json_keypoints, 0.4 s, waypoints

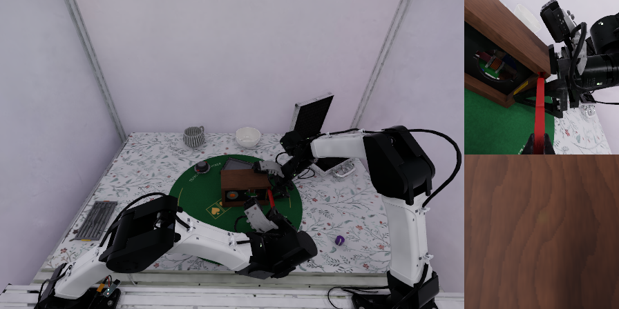R 362 -115 43, -5 61 -79, 100 8 0, 86. L 230 -116 96, 98 -11 -18, 5 -71 71, 7. Camera -167 -1 655, 76 2 -65, 2 -100 0
{"right": {"points": [368.3, -187.9, 138.3, 309.3, -119.1, 43.5, 414.9, -110.3, 43.4]}, "left": {"points": [112.5, -103.2, 117.1, 230.5, -126.0, 105.1, 229.1, -106.8, 85.9]}}

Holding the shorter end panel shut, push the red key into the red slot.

{"right": {"points": [366.4, -188.4, 138.6, 314.7, -121.8, 40.9, 409.3, -115.4, 41.2]}, "left": {"points": [116.7, -101.0, 118.5, 234.3, -122.6, 104.1, 233.4, -108.5, 89.9]}}
